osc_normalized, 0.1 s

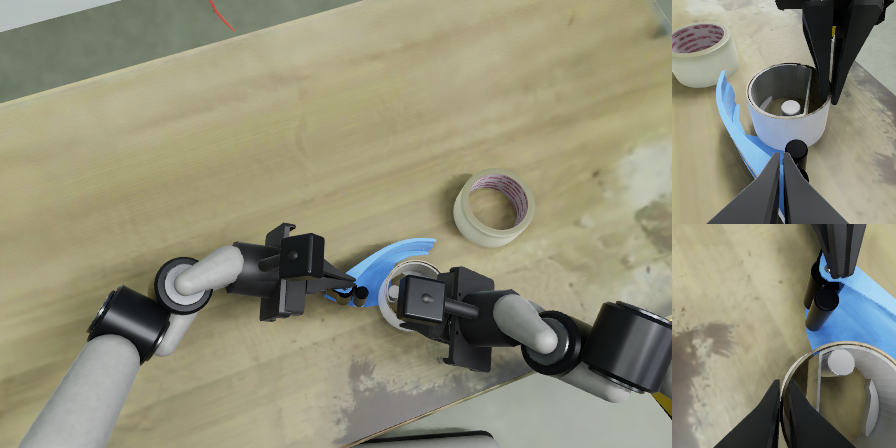R 352 48 51, 13 63 -77, 98 -20 0, 6. L 402 123 64, -8 -91 -40, -99 11 -4, 2. Camera 252 166 726, 32 -5 -95, -7 -100 4

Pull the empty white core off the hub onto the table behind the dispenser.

[-0.004, 0.012, -0.001, -0.006, -0.004, -0.112, 1.00, 0.003, 0.002, 0.001, 0.010, 0.000, 0.008, 0.94]
